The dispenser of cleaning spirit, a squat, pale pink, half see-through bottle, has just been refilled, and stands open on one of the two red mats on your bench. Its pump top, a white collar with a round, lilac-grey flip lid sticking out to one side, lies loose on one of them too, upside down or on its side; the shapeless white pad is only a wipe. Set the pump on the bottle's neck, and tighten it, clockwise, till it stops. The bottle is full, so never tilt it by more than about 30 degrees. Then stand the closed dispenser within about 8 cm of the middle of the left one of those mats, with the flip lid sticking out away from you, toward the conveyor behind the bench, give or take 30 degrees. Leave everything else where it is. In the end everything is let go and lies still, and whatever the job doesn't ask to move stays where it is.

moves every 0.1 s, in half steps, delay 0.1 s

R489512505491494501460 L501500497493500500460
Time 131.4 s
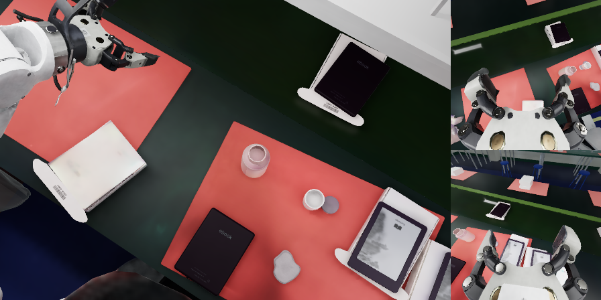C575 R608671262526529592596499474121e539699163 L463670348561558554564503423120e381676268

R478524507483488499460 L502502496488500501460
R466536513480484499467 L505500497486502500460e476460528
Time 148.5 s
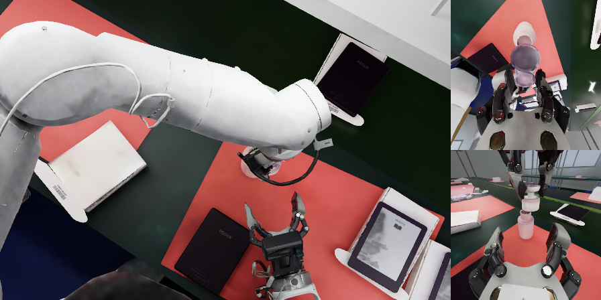C575 R524721289477499597597502523094e527698152 L523711301500600501586500552040e453608301

L478522532
L483516521501498502490
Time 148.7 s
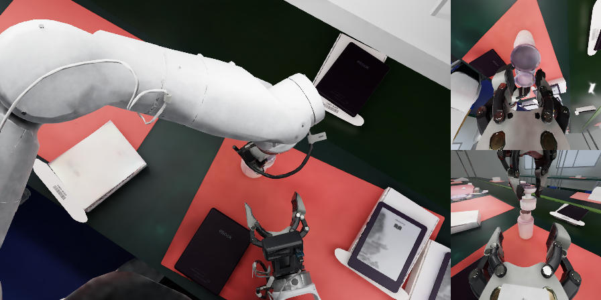C575 R524721289477499597597502523094e527698152 L521713304499600502586499552040e452609302

L489516512
L492518510
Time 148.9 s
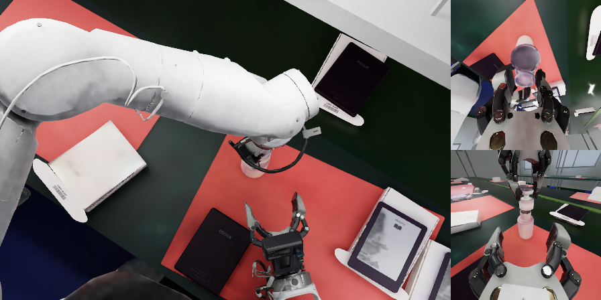C575 R524721289477499597597502523094e527698152 L519714306499600503585500552040e451610302

L493516507
L495514503
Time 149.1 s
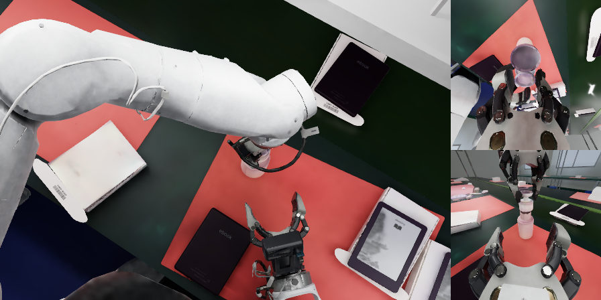C575 R524721289477499597597502523094e527698152 L519716307499600503585499552040e451611303

L497514499
L499512498
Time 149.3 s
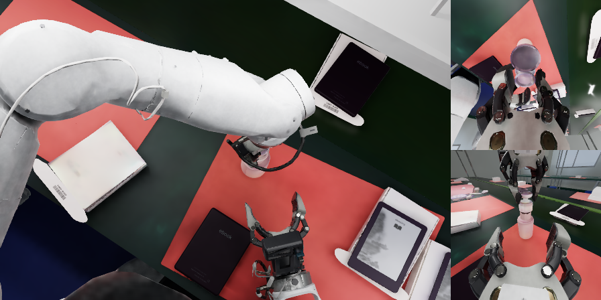C575 R524721289477499597597502523094e527698152 L518717307499600503585500552040e451612303

L499510498
L499512498
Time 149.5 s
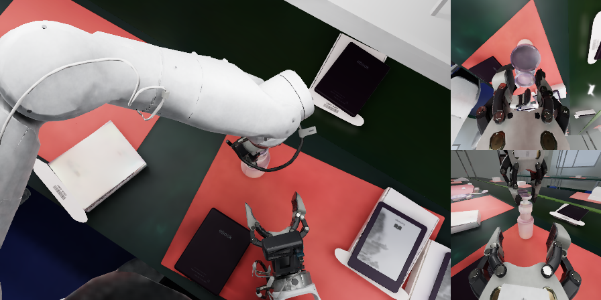C575 R524721289477499597597502523094e527698152 L518718308499600503585500553040e451612303

L499512498
L499514498
